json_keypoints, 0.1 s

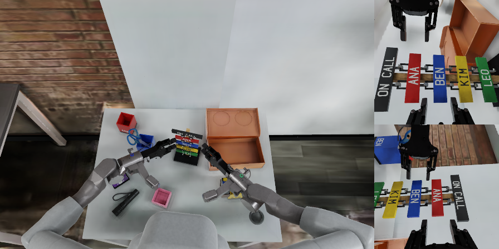R 418 -85 199, 73 69 -3, 7 -3 100, 38. L 457 43 153, 48 -87 -11, -16 4 -99, 39. Camera 15 -21 1214, 45 1 -89, 2 -100 0
{"right": {"points": [330.4, -167.4, 202.1, 415.6, -84.2, 169.9, 419.5, -85.8, 227.3]}, "left": {"points": [399.8, 147.4, 167.0, 452.4, 44.1, 124.2, 461.8, 41.7, 182.4]}}

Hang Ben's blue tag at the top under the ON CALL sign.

{"right": {"points": [330.5, -167.4, 202.1, 415.6, -84.1, 169.6, 419.5, -85.8, 227.6]}, "left": {"points": [403.0, 141.6, 165.1, 455.3, 38.2, 122.5, 464.8, 35.6, 179.7]}}
